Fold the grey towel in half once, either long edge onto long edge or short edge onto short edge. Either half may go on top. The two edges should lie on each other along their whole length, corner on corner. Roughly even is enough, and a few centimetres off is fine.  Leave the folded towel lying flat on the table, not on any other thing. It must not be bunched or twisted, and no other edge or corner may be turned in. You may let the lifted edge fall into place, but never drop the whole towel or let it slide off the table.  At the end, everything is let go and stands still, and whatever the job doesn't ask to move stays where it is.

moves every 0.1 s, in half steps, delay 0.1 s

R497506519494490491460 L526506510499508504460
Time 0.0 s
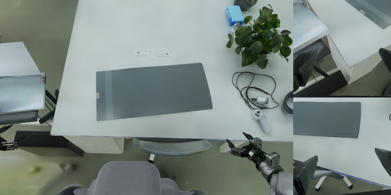C566 R604759318472558577594499535088e596721177 L345756323541556572586502449089e363735200

R493512540491482483460 L554510519495514507460
R487518567485468472464e599428591 L593518533492524514464e476454512
R484526582480460465483e611414625 L614524539491530516483e468442524
R483534588477456461494 L626534539487536518494
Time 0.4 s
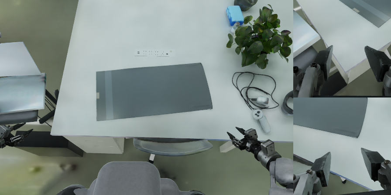C566 R603761327470568567586489550047e607715187 L357758328545561565580506440048e360731202

R480538587477458463500 L625536539487534517500
R482540586477458463500 L623540540489534516500
R482542586477458463500 L620544538489534516500
R482546586478458465500 L618550537489534518500
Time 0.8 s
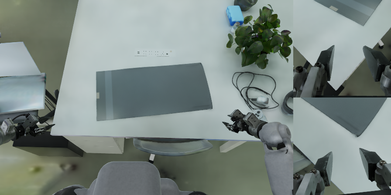C566 R600770346476587543559478578044e624706223 L384766338551573547560509421045e352721216

R480548583480458465500 L616554535489534518500
R481556578480458465500 L613562531489532516500
R480560574478458465500 L609566532489532516500
R482568570478458465500 L602576529487532517500
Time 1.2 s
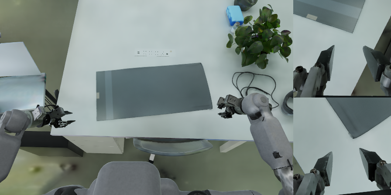C566 R597780362491597524527479594044e625707255 L406777346550581530539510409045e347711239

R483574564478458465500e460488645 L597582530487532517500
R487572553478462467500e455480627 L579584525489530516500
R497564543482466467500 L567582521491526516500
R497548531486476476500 L543564513492518512500
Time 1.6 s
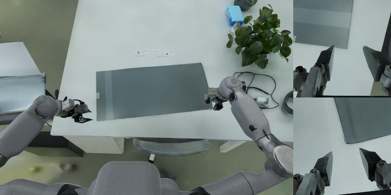C566 R594793373507599511499489599044e619707277 L422790352546588515520507402045e348702263

R495540517489482484500 L530548507493514507500
R501522508494492491500 L511526506496506503500
R500510500e494488511 L502510502
Re498486502
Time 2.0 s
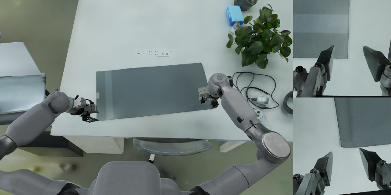C566 R593799376516599506488496599044e614707287 L428798353543590509512504401045e352700276

hold
hold
hold
hold
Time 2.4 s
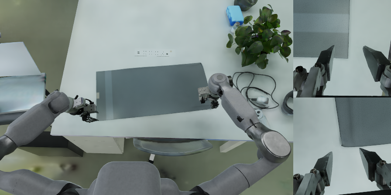C566 R593799376516598506488496599044e614706288 L428798353543590509512504401045e352700276

R497528496 L507530503
R495556493 L513558504
R496572487498502500500 L512570498
R498570486 L508566499
R501548492e492496512 L504544499
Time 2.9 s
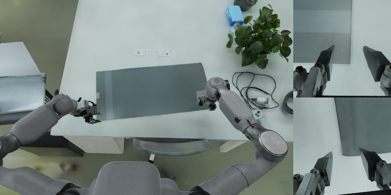C566 R592810376516598507489495599044e613708289 L430810354543590509512504401045e354702280

R501528492e492486512 L502524498
R506506499 L500508502
hold
hold
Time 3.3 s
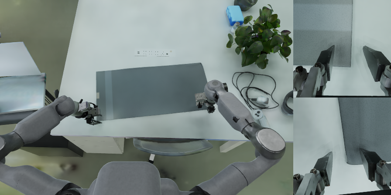C566 R592814375516598506489496599044e612707290 L430813354543590509512504401045e355704282

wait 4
R500506500 L502506500
R500510500 L502512500
R500510498500500500460 L500508498500502500460
R500506498498500500460 L498504498500502500460
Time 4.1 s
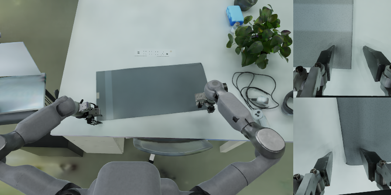C566 R592814375516598507489495599034e612707290 L430814354543590509512504401035e355704283

R499504496498500500465 L498502498500500500466
R499504496500500500485 L500500500500500500485
R501504496500500500491 L500500500500500502492
R501502496498500500491 L500500498500500502492
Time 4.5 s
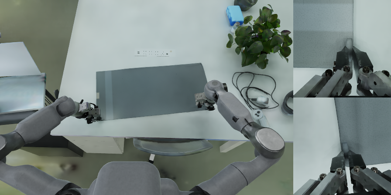C566 R592815375516598507489495599009e612707290 L430814354543590509511504401009e355704283

R502502498498500500491 L500500500500500500492
R500466500504500499491 L498464502504500501492
R498432500510500500491 L498430502511500502492
R501396508516500501491 L501396508516500501492
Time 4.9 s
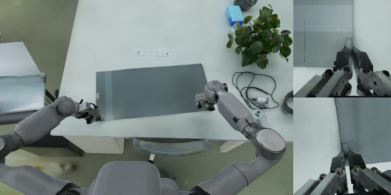C566 R592812374516598507489494599009e613706289 L430811354542590510511506401009e354703280

R502382510519500503491 L503384508518500501492
R500376514521500503491e524456449 L502378512518500501492
R503376516520500501491e518458452 L502380512518500501492
R503378516518500501491 L503382516520500501492
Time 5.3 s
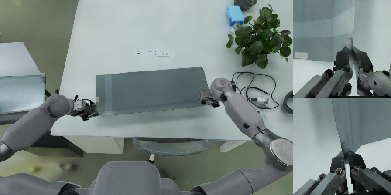C566 R592790375514597519489483598009e618700279 L429789355541589520511516402009e350700270

R503380516518500501491 L502382514519500503492
R502422514513500502491 L502428510513500502492
R501466508506500501491 L501472508506502501492
R502496500
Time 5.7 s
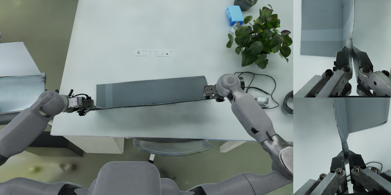C566 R592772377514595528489474596009e620696274 L430772357540587529511526404009e348699263

hold
hold
hold
R498496523 L497498527
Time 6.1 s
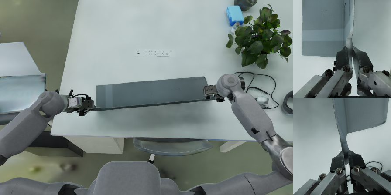C566 R592772377514595528489474596009e620696274 L430772357540587528511526404009e349699264

R496496545 L493498554
R492496560502500500491 L490498569
R492498560 L490496569502498500492
R491500575504502499491 L488498581
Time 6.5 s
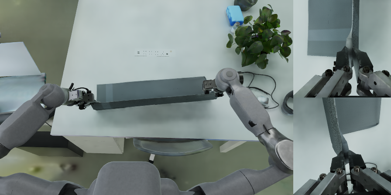C566 R591771387514595528489473596009e616694282 L429771368540587528510527404009e352696273

R490504593e455478569 L486502594504498499492
R488520595504500501491e450486574 L484518598
R493534590 L487534591504498499492
R494562580502500500491 L488558583504498499492
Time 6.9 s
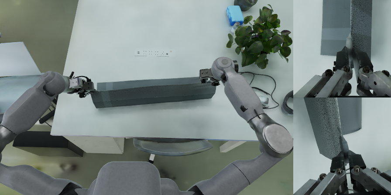C566 R589773403513594531489470595009e609693293 L427773384540586530510529405009e356695283

R493582574 L487576577504498499492
R493592568502502500491 L486586571
R491594566 L486588571502498502492
R490592563502500500491 L485586567
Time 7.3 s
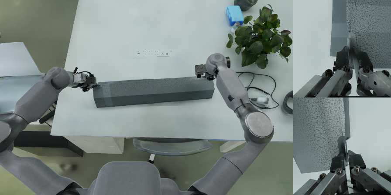C566 R588787418513593534489467594009e599699305 L426788399541585533510532406009e363699295

R492590560 L487584563504498501492
R494580546502500502491 L486574551
R494572536 L487568541
R496556523 L491552528
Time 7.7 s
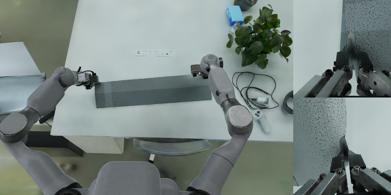C566 R586804430513592536489465593009e587709315 L424805411540585534509534406009e371706305

R497546517 L491540520502496500492
R499526506 L494518511
R500512500 L497506505
L499496506
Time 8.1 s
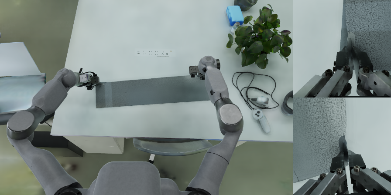C566 R586810432513593536489466593009e583714317 L423811413540585535510534407009e373710308

L499496506
L499498504
hold
hold
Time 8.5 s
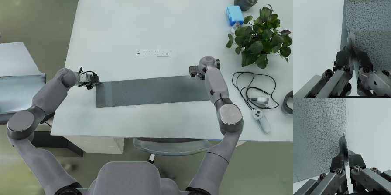C566 R586810432513593536489466593009e583714317 L423810414540585536511534407009e373710308

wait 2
R500500500502500500522 L500500500500500500523
R500500500502500500522 L500500498500500500523
R500500500500500500519 L502500498500500500519
R500498502500500500507 L504500497500502500506
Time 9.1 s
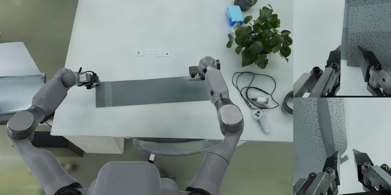C566 R586810432513592536490465593029e583714317 L423810414539584536511535407030e373710308

L504500497
hold
hold
hold
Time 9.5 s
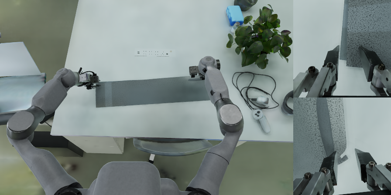C566 R586810432513592536489465593030e584713317 L423810414540584536511535407030e373709308

R501468494498500500514 L501468494498500500514
R502436487496500499514 L502436487496500501514
R504400479496500499510 L504402477496500499511
R504388467494500499500 L508390464493500497500
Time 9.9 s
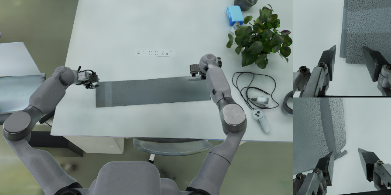C566 R586803430513593533489468594042e586709316 L423802411539586534511532406042e371706306

R507390458494500499500 L511392458491500497500
R507398456494500499500 L513400455491502497500
R503440473 L509442472
R503476493 L503478493
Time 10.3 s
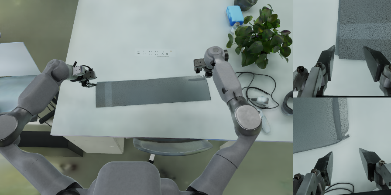C566 R587783422513595529490473596043e592699311 L424783403541587528511526404044e367698300

hold
R504502497
hold
hold
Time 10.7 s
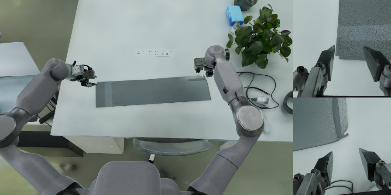C566 R587782421513595529489473596043e593697310 L424782403541587528511526404044e366697299

hold
hold
hold
hold
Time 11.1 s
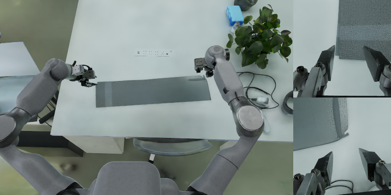C566 R587782421514595529490473596043e593697310 L424782403541587528511526404044e366697299

hold
hold
hold
hold
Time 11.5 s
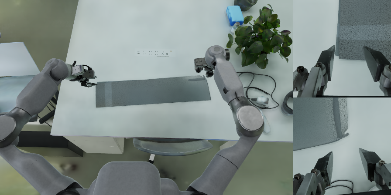C566 R587782421514595529490473596043e593697310 L424782403541587528511526404044e366697299

hold
hold
hold
hold
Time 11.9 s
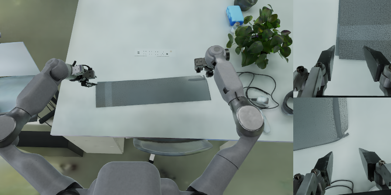C566 R587782421514595529490473596043e593697310 L424782403541587528511526404044e366697299

done
